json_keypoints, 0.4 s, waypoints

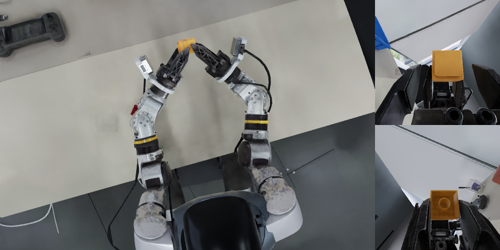R 420 -35 201, 64 67 36, 49 0 -87, 32. L 419 -12 204, 64 -67 37, -50 1 87, 62. Camera 158 26 960, 10 -1 -99, -20 -98 -1
{"right": {"points": [343.2, -115.9, 157.8, 407.7, -34.8, 223.7, 433.1, -35.0, 178.8]}, "left": {"points": [342.2, 68.7, 159.5, 398.1, -11.8, 240.0, 439.1, -12.7, 168.7]}}

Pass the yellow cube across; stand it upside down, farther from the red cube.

{"right": {"points": [304.0, -156.7, 161.6, 376.2, -61.2, 174.5, 386.0, -68.6, 158.7]}, "left": {"points": [286.1, 125.5, 149.8, 337.4, 23.6, 205.3, 382.8, 44.0, 139.9]}}
